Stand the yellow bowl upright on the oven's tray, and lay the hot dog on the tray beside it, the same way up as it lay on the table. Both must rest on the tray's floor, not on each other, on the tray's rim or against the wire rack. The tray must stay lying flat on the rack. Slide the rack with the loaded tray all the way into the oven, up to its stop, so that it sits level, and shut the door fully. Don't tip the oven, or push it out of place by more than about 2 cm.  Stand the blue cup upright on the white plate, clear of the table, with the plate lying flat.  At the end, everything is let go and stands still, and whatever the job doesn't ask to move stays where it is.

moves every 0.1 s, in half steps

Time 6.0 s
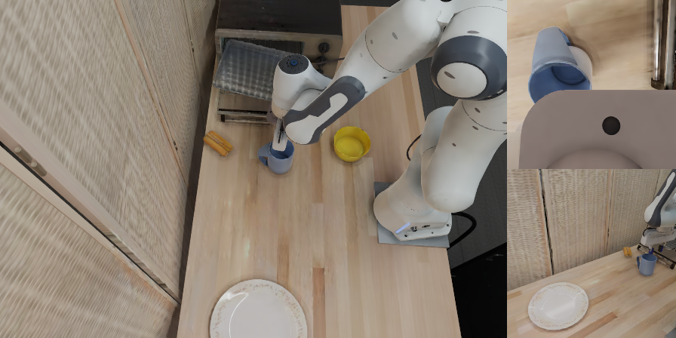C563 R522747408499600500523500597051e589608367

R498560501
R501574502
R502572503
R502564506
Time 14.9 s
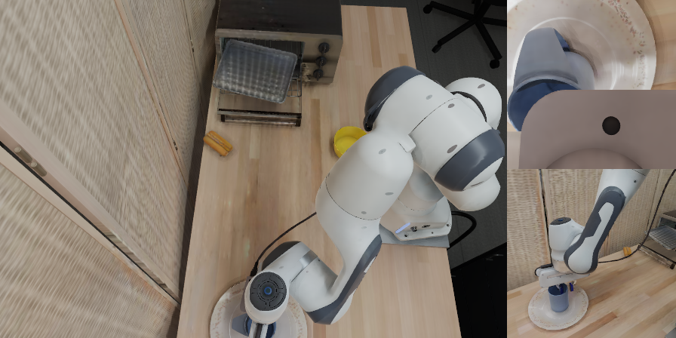C563 R507758281499600500522500597030e568619333

R502512499
R502512499
R503486498
R502460499
R506410508
R511364519
R525340558
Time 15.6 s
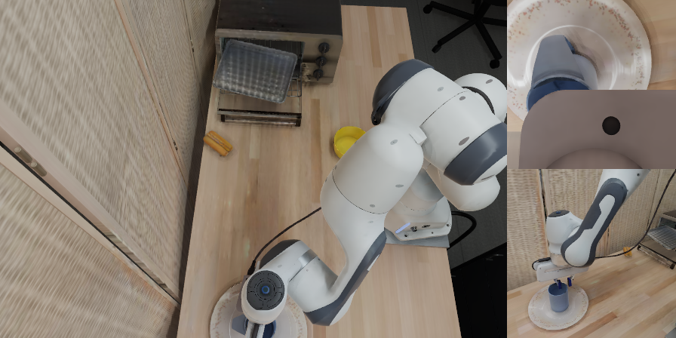C563 R504749281498600500524500597030e573616336

R538334593498498497500
R553376640495498496520
R567424674493496498520
R576476692493496498511
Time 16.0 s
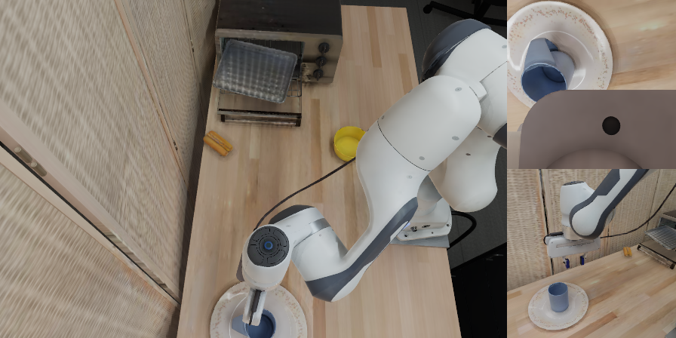C563 R506731297498600498524502597049e590608345

R575508698493496498500
R570522691492498499500
R564526683491498501500
R562524677491498501500
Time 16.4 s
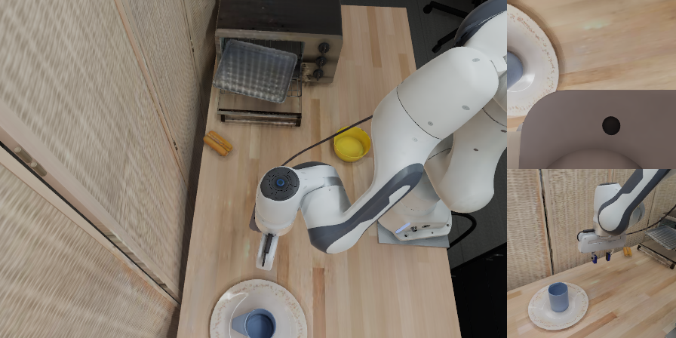C563 R513734326499600497524503597050e600605352

R561522676490498503500
R560518674490498503500
R559518672488498504500
R559518670488498504500
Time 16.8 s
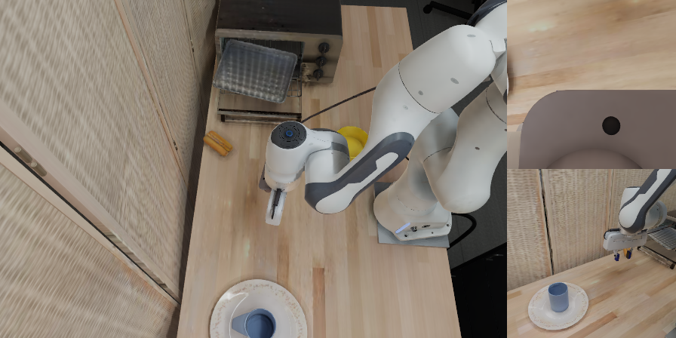C563 R518738353500600494524506597050e604604358

R559518665489498505500
R563518662489498505500
R570520657489496505500
R582522650489496505500
